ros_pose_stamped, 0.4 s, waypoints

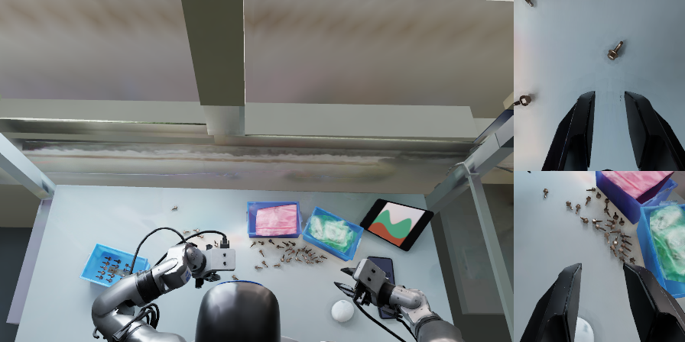R 187 -219 126, 42 70 -57, 85 -53 -2, 31. L 213 76 42, 0 -40 -92, -100 -6 3, 23. Camera 1 -7 1031, 45 -1 -89, 1 -100 2
right_pose: {position: {x: 0.1873, y: -0.2186, z: 0.1264}, orientation: {x: -0.778, y: -0.427, z: -0.398, w: 0.233}}
right_gripper: {position: 0.0315}
left_pose: {position: {x: 0.2133, y: 0.0758, z: 0.0422}, orientation: {x: 0.715, y: -0.669, z: 0.138, w: 0.150}}
left_gripper: {position: 0.0230}

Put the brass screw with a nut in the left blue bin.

right_pose: {position: {x: 0.1891, y: -0.2384, z: 0.1307}, orientation: {x: -0.780, y: -0.411, z: -0.414, w: 0.226}}
right_gripper: {position: 0.0316}
left_pose: {position: {x: 0.2097, y: 0.0597, z: 0.0377}, orientation: {x: 0.701, y: -0.683, z: 0.140, w: 0.150}}
left_gripper: {position: 0.0244}
